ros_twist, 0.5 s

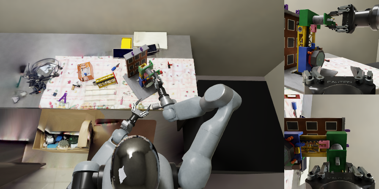R 616 -107 234, 96 29 3, -2 -2 100, 40. L 473 -52 91, 81 -58 -2, -58 -81 6, 78. Camera -1 -19 1221, 43 -1 -90, -2 -100 0

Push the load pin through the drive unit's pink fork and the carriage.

right_twist: {linear: {x: 0.000, y: 0.000, z: -0.028}, angular: {x: 0.00, y: 0.00, z: 0.00}}
right_gripper: {position: 0.000}
left_twist: {linear: {x: 0.000, y: 0.000, z: 0.000}, angular: {x: 0.00, y: 0.00, z: 0.00}}
left_gripper: {position: 0.077}
